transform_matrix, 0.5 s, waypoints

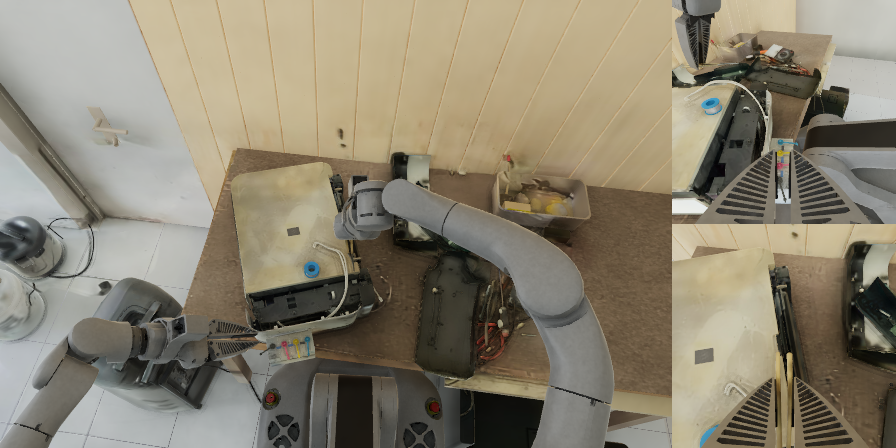R 619 41 226, 33 12 -94, 12 -99 -9, 17. L 337 243 229, 25 -74 -62, -96 -28 -4, 14. Camera 40 49 1277, 50 2 -87, 6 -100 1
right matrix: 0.936 0.115 0.334 0.619 0.079 -0.990 0.120 0.041 0.344 -0.086 -0.935 0.226; gripper: 0.017
left matrix: 0.150 -0.958 0.245 0.337 -0.605 -0.285 -0.744 0.243 0.782 -0.037 -0.622 0.229; gripper: 0.014

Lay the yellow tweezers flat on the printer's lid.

right matrix: 0.905 0.299 0.302 0.607 0.249 -0.949 0.193 0.144 0.344 -0.099 -0.934 0.217; gripper: 0.003
left matrix: 0.149 -0.958 0.244 0.337 -0.606 -0.284 -0.743 0.243 0.782 -0.037 -0.623 0.229
